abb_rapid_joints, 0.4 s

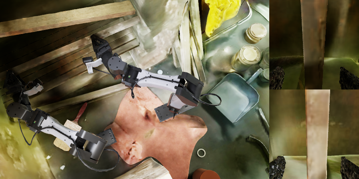R joints 47 83 56 28 34 -89, 379 28 521, 98 20 0, 0 -2 100, 70. L joints 41 72 48 25 42 90, 366 395 529, 100 -3 1, 1 1 -100, 68. Camera -110 55 1513, 21 -10 -97, -41 -91 0
T_ROB_R: MoveAbsJ [46.6,83.4,56.1,27.6,34.3,-88.8], vmax, fine, tool0;
T_ROB_R: g_MoveTo 69.5;
T_ROB_L: MoveAbsJ [40.8,71.9,47.9,24.9,41.9,90.3], vmax, fine, tool0;
T_ROB_L: g_MoveTo 68.4;

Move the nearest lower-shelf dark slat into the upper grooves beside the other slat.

T_ROB_R: MoveAbsJ [54.9,74.4,42.7,32.8,41.8,-85.8], vmax, fine, tool0;
T_ROB_R: g_MoveTo 69.2;
T_ROB_L: MoveAbsJ [53.0,60.8,36.8,22.3,56.6,94.9], vmax, fine, tool0;
T_ROB_L: g_MoveTo 69.3;
